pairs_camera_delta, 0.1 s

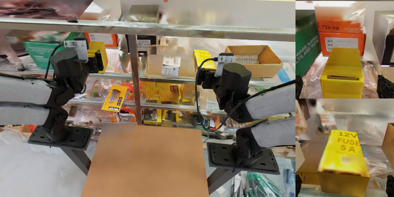R 251 -113 650, 2 -61 79, 100 2 -1, 94. L -234 -178 649, -3 -71 70, 100 -1 3, 83. Camera 851, 0 -65 -76

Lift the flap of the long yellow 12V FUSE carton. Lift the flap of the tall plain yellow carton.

R: position x=-7 y=-14 z=+11 rotation rx=+1.4 ry=-0.9 rz=-0.6 | L: position x=+4 y=-13 z=+2 rotation rx=+2.9 ry=+2.5 rz=-0.2 grip=-1
